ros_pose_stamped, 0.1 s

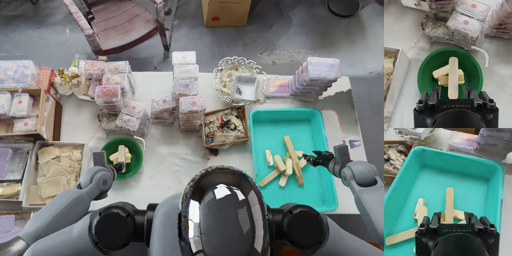R 303 -469 176, 49 14 -86, 28 -96 0, 48. L 258 359 161, 42 5 -91, 12 -99 0, 48. Camera -19 49 1329, 35 -1 -94, 0 -100 1
right_pose: {position: {x: 0.3031, y: -0.4686, z: 0.1760}, orientation: {x: -0.954, y: -0.135, z: -0.264, w: 0.035}}
right_gripper: {position: 0.0480}
left_pose: {position: {x: 0.2582, y: 0.3591, z: 0.1611}, orientation: {x: -0.975, y: -0.058, z: -0.216, w: 0.013}}
left_gripper: {position: 0.0481}

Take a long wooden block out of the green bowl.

right_pose: {position: {x: 0.2968, y: -0.4685, z: 0.1686}, orientation: {x: -0.953, y: -0.134, z: -0.270, w: 0.038}}
right_gripper: {position: 0.0415}
left_pose: {position: {x: 0.2663, y: 0.3577, z: 0.1575}, orientation: {x: -0.977, y: -0.054, z: -0.207, w: 0.011}}
left_gripper: {position: 0.0474}
